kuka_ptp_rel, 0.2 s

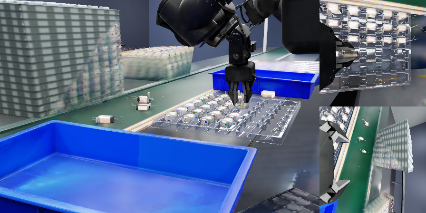R joints 22 -12 -28 -152 -1 71 41, 361 -330 214, 79 21 -57, 25 -97 0, 107. L joints -46 9 -83 -108 92 88 48, 161 -95 49, 0 -23 -97, -100 0 1, 25. Camera -95 973 264, 44 -87 -21, -89 -45 0

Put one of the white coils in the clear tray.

L: PTP_REL {A1 -1.34, A2 -0.41, A3 -1.45, A4 0.73, A5 2.14, A6 -1.30, A7 1.64}
L: GRIP(0.0)
